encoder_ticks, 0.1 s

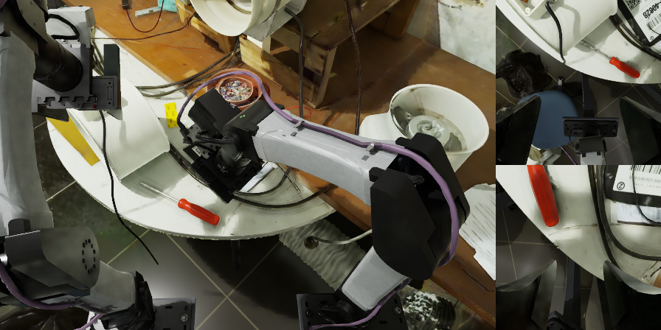R joints 45 92 70 -48 -1 -3, 234 25 85, 24 26 -94, 75 -66 1, 53. L joints 11 84 109 -86 5 9, 273 253 288, 49 1 -87, 0 -100 0, 87. Camera -118 5 697, 56 -2 -83, -3 -100 0
2561,3093,2849,1505,2039,2009,53,2173,3005,3294,1067,2104,2154,87

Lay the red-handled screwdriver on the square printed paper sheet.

2605,3162,2865,1547,2031,1989,52,2173,3005,3294,1067,2104,2154,87
